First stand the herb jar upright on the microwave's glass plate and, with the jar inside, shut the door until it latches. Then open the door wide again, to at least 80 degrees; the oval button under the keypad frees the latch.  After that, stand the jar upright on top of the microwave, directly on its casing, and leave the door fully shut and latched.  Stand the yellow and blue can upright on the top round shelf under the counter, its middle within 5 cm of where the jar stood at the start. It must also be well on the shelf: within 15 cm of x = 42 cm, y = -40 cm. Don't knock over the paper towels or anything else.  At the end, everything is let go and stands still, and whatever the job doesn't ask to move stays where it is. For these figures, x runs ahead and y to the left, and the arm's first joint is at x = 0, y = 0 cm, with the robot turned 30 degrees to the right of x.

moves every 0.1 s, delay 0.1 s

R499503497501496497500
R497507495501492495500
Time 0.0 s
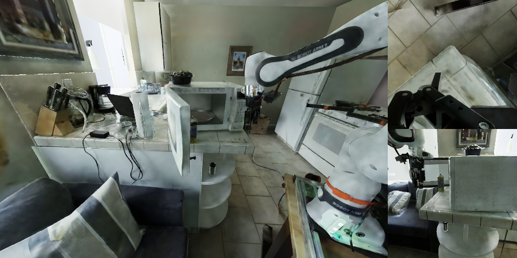C525 R577572407513599497431507428085e651476327

R495513490503485490500
R493517487505479486500
R492521484508475483500
R490523483509472482500
R490525483510470482500
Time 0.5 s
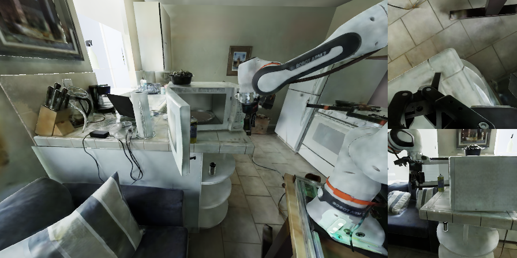C525 R575577402527596506449519416085e647476328

R489527484511469482500
R488529486511469483500
R487530487510469483500
R486531488510469483500
R485532489510469484500
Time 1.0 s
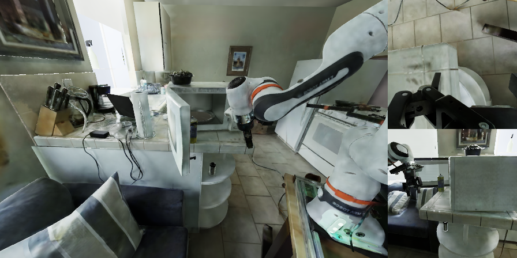C525 R571587395542585531491538408085e640475330

R484534490510469484500
R483535491510469483500
R483537492511470483500
R482538492511471484500
R481541494511471484500
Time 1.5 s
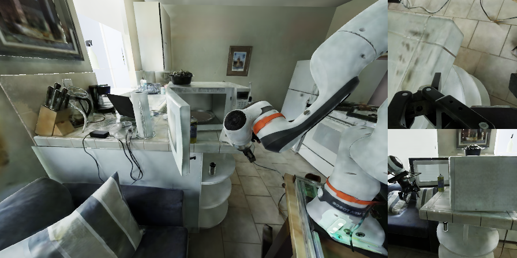C525 R567600391542569558537546419085e628476333

R480542497511471484500
R480545502511471485500
R480546506512472485500
R480548513512472485500
R479548517513471485500
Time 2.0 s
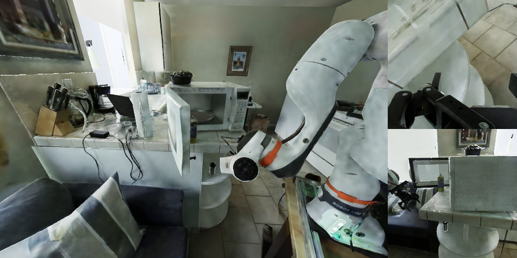C525 R560615391527553580574543447085e610482339

R478550523513471485500
R476552528513471485500
R474554534513472485500
R473557538513472486500
R472558540514472486500
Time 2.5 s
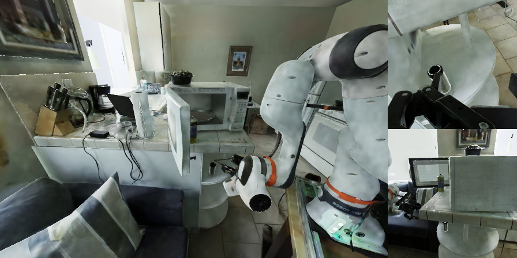C525 R555634400502537593595529487085e590495347

R472559541514471487500
R472558540515471489500
R472557538516471490500
R474551534516473492500
R476547529515475494500
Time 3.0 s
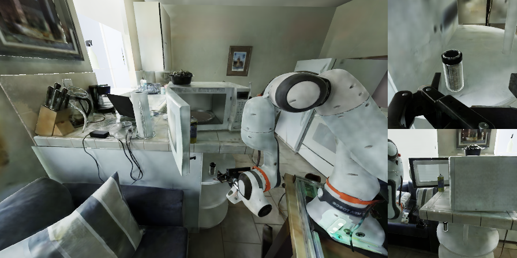C525 R547653415472524593596509527085e573517354

R479537521512481497500
R482528515509485499500
R485516508505490501500
R487507504503494502500
R489500502502496503500
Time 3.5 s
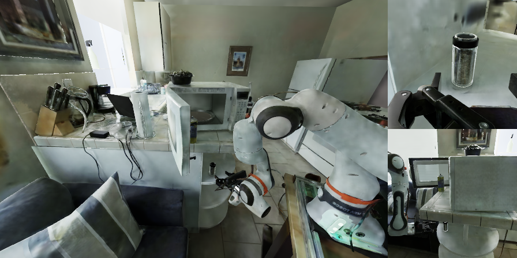C525 R544666422455516588589498546085e565535355

R491497501501497503500
R493497501501498503500
R494498501500498502500
R496499501
R497500501
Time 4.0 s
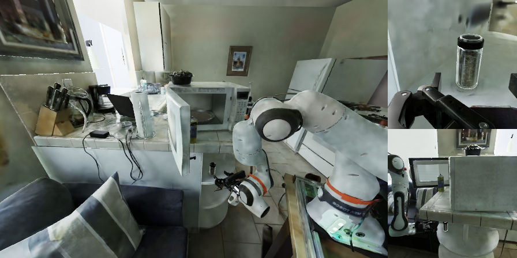C525 R542666422453514587588499548085e564536354

hold
hold
hold
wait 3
R496500509500500500495
R492500518500500500495
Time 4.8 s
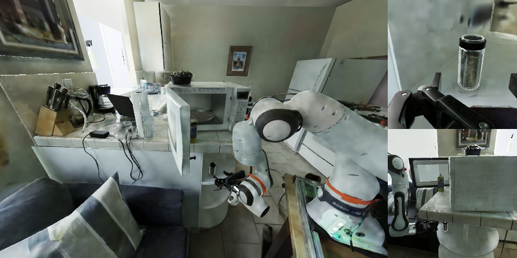C525 R541666423452514587587500549085e564537354

R488500528500501500489
R486502535499501500493
R486505536498502499490
R487507536498502499500
R490509531498502498500
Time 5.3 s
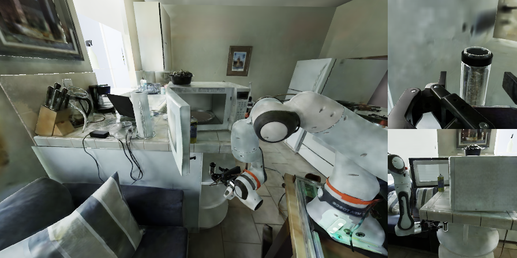C525 R536664432450511586587500550071e565537356

R491510526498502498500
R493511521498502497500
R494510518498502497500
R496509513498502497500
R499508509498502497500
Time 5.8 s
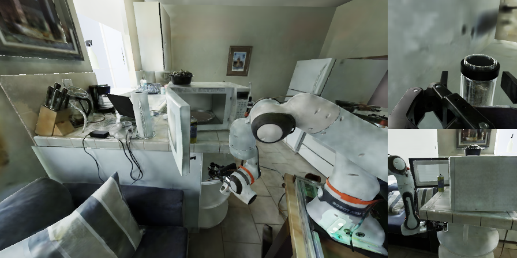C525 R532664440450511586587502550069e565539359

R501507506498502496500
R502507504498502496500
R502506504498502496500
R502506504498502496500
R502504504498502497460
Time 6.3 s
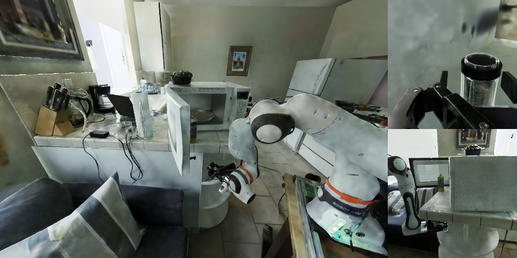C525 R532666441451512586587501549069e565540360

R501502503499501498460
R500500501499501499460
R500499498499501500460
R499499497499500500460
R499498497500500500460
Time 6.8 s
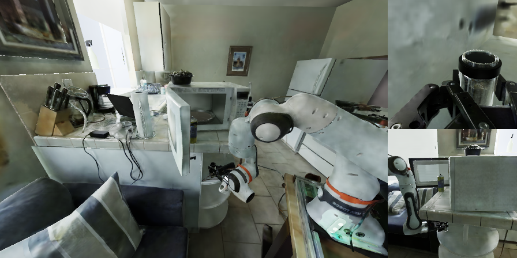C525 R532667443452514587588499548043e566540361

R500498498500500500460
R501498498500500500460
R501498499
R502498499
R502498499
R502498499
R502491500
R502484500
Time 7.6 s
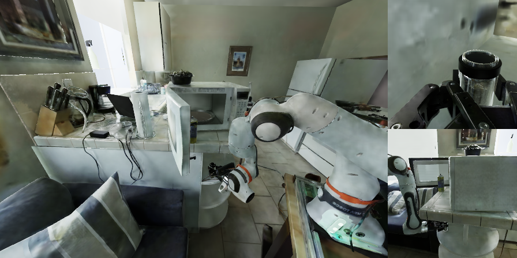C525 R532667442452514587587499548043e566539361

R501485500
R500487500
R500492501
R500495501
R500497501
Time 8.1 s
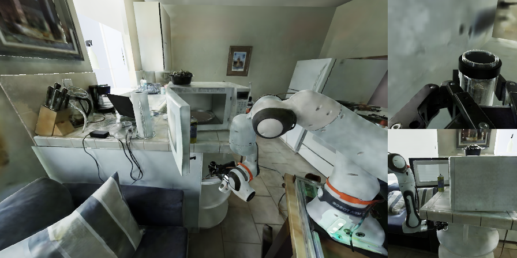C525 R532664442453514587588500548043e567536361

R499497501
R499497501
R499497501
R499498501
hold
hold
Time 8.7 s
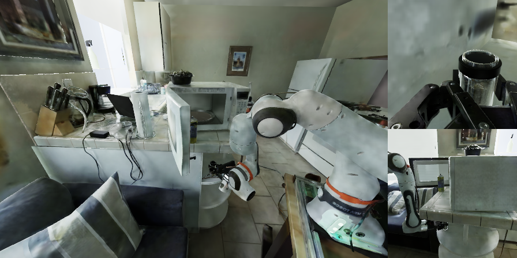C525 R532663442453514587588500548043e567536361

hold
R499500498
hold
hold
hold
hold
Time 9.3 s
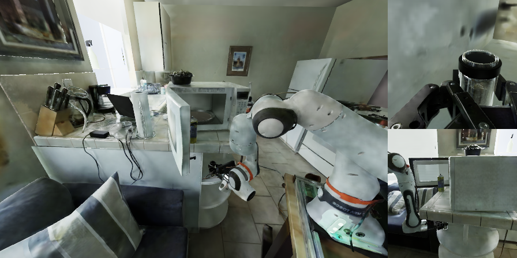C525 R532663442452514587587499549043e566536360

hold
R506500490
R512499479
R519493461
R524485446
R520467436501502503490
R515453431501502503490
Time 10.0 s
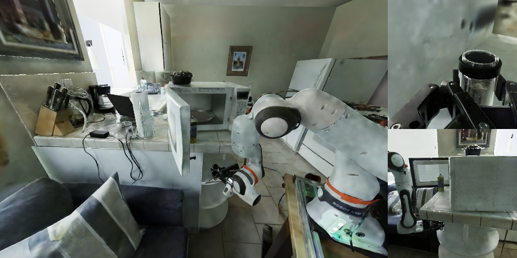C525 R536663432452517586587498549043e566532356

R504436434500503503490
R496424438500503502490
R491416443501503501490
R491414446501503500490
R492413452500504499490
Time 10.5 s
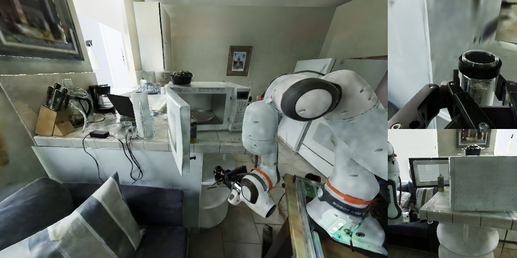C525 R535644407452516586587501549043e573513344

R493412457499504499490
R494407470499503499490
R496403481500503500490
R499400497500503500490
R502399508501504501490
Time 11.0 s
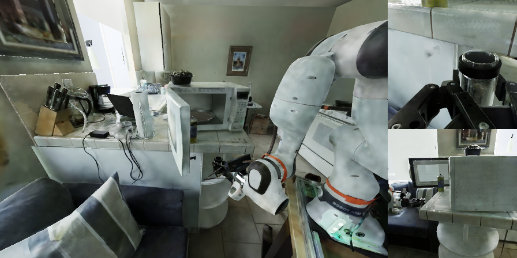C525 R529614393453517587588501547043e596489336

R504402522501504501490
R505405534501504501490
R504415550501505501490
R501423561502505500490
R496439573503504500490
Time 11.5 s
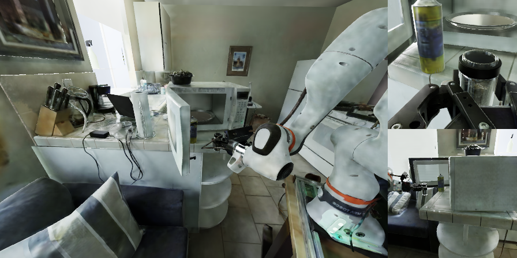C525 R528582402456517588590503544043e627476335

R490451582503505499490
R485466590503505498490
R481477594503505498490
R476486595503505497490
R473492595503504497490
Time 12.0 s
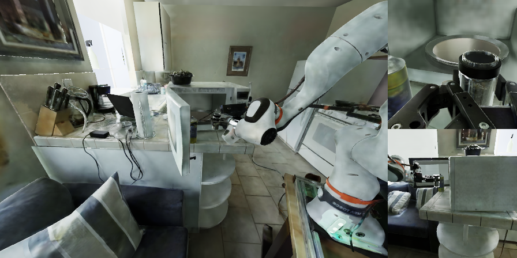C525 R529565430461515591592503539043e634476338

R469497590502503497490
R467500585502502497490
R465502578502502498490
R464504573
R464505568
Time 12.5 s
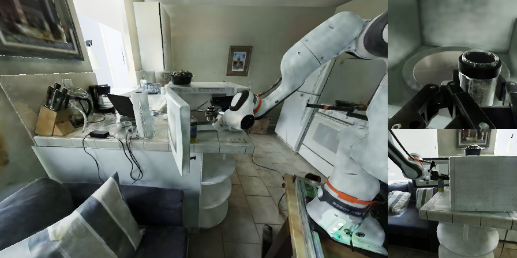C525 R523563458466515593594500535043e620479347

R465506566
R467509561
R469511557
R473515546
R477517538
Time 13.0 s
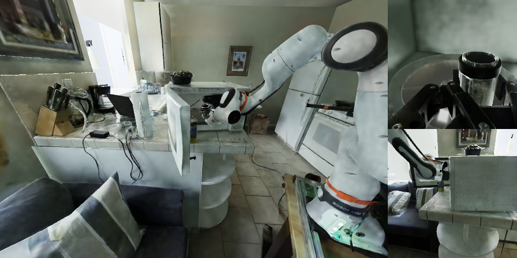C525 R516564476467515593594499534043e608486356

R480516529
R483515525
R485510519
R487506516
R489502513
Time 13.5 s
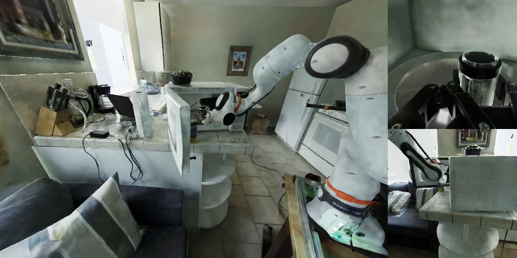C525 R513569482467515593594498534043e602490360

R490501512
R491501511
R492501511
R493502510
R494503507
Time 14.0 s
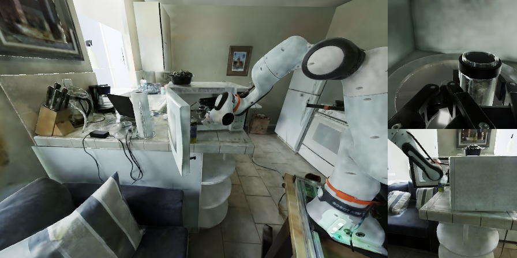C525 R512569484466514593594499534043e601491361

R495502503
R497501500
hold
R501499498
R502499499
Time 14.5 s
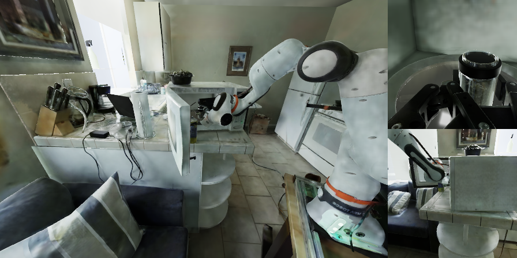C525 R510570486466513593594500535043e600493363

R502499499
R502499499
R502499499
R502499499
R502499498
R502499498
R502500498
R502500498
R502500498
R502500498
R502500498
R502500498
R501499499
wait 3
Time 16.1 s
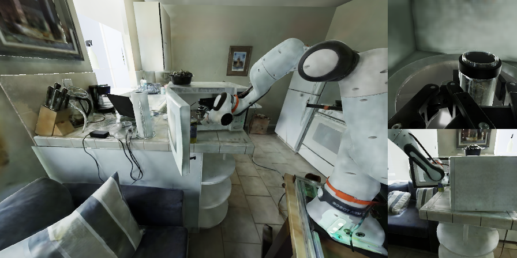C525 R510570486466514593594500535043e600493363

hold
R500499500500500500540
R500499500500500500540
R500500500500500500540
R500501500500500500535
R500503500500500500525
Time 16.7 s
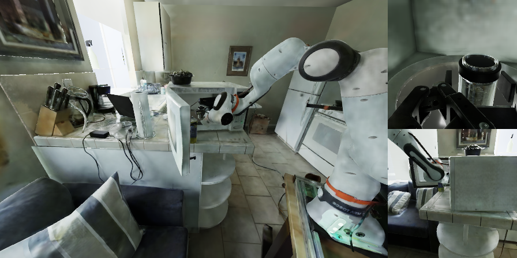C525 R510569486466513593594500535065e600492362

R500503500500500500516
R500503500500500500507
R500502501
R499502501
hold
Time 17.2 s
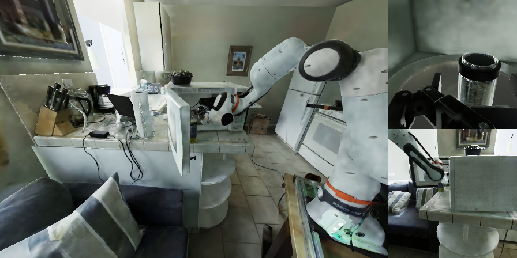C525 R511570485466514593594500535085e600492362

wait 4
R503499490
R507497479
R515493462
R521487447
R527483435
R531482428501500500500
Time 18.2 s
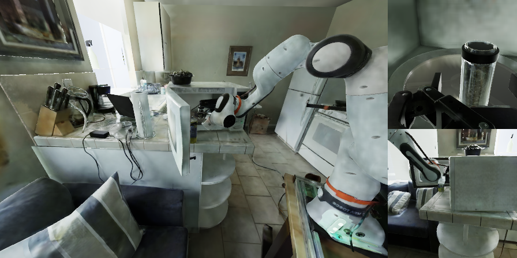C525 R512571477465515592593500536085e604489359

R536485423500499499500
R539489421499498498500
R540495417498496497500
R540500414497494495500
R531502411497491495500
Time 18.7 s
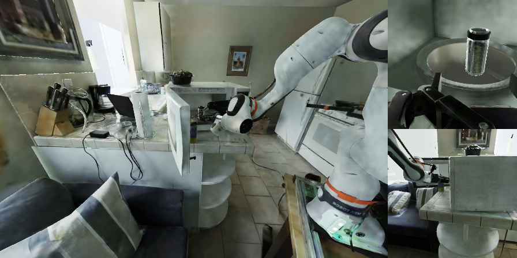C525 R519569450458517589591500542085e618480347

R522501410498488495500
R500500415498487496500
R482499421498487497500
R467499438498490498500
R460501453497493499500
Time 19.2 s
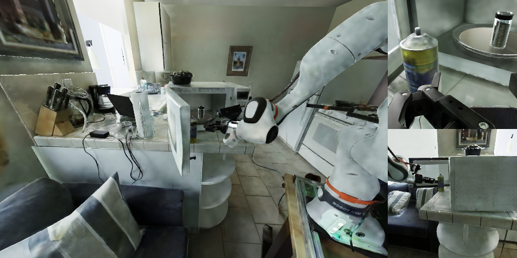C525 R519571419445522580582499557085e632476338

R465502470497496498500
R469503482497499498500
R479504493498500498500
R487505498498501497500
R493505501498502497500
